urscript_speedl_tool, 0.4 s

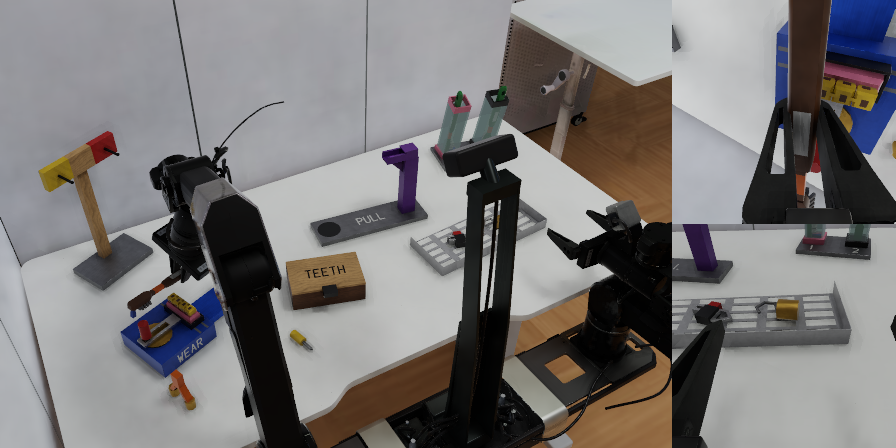R 425 809 948, -51 3 86, 86 0 51, 97. L -277 802 823, -31 94 17, 74 35 -57, 17. Camera 922, -1 65 76, 100 1 0

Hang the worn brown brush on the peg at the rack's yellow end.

speedl(in_tool([0.000, 0.000, 0.000, 0.00, 0.00, 0.00]), a=5) # right
rq_move(0) # right
speedl(in_tool([-0.007, -0.063, -0.012, 0.42, 0.25, -0.49]), a=5) # left
rq_move(249) # left
